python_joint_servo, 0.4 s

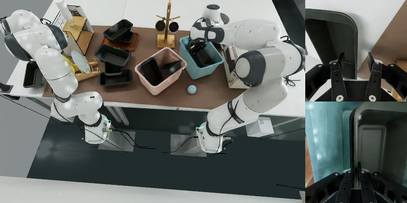R joints 12 -1 2 -124 0 124 -11, 513 -274 139, -1 2 -100, 44 -90 -2, 8. L joints 17 24 24 -101 14 113 17, 380 885 89, -41 16 -90, 28 -91 -29, 49. Camera -272 -10 951, 41 3 -91, 8 -100 1
right.servo_j([0.203, -0.013, 0.033, -2.170, -0.004, 2.160, -0.187])
right.gripper.move(0.008)
left.servo_j([0.296, 0.417, 0.412, -1.766, 0.247, 1.967, 0.294])
left.gripper.move(0.049)

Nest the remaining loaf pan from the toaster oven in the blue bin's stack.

right.servo_j([0.210, 0.025, 0.040, -2.157, -0.030, 2.189, -0.158])
right.gripper.move(0.029)
